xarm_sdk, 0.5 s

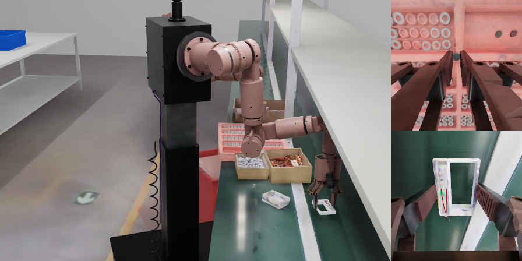R 412 -449 34, 1 0 -100, -98 21 -1, 57. L 399 127 66, 0 -1 -100, -94 33 0, 11. Base. Camera -451 -1706 849, 28 90 -34, 96 -29 0
right.set_servo_cartesian([411.8, -449.4, 33.8, -179.6, -0.2, -102.1])
right.set_gripper_position(594)
left.set_servo_cartesian([398.6, 127.2, 65.7, -180.0, -0.3, -109.2])
left.set_gripper_position(113)
base.move(0.0, 0.0, 0.0)

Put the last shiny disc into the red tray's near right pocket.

right.set_servo_cartesian([392.0, -429.5, 40.6, -179.6, -0.3, -96.4])
right.set_gripper_position(467)
left.set_servo_cartesian([384.8, 123.6, 65.0, -180.0, -0.3, -109.2])
left.set_gripper_position(92)
base.move(-0.1, 0.0, 0.0)
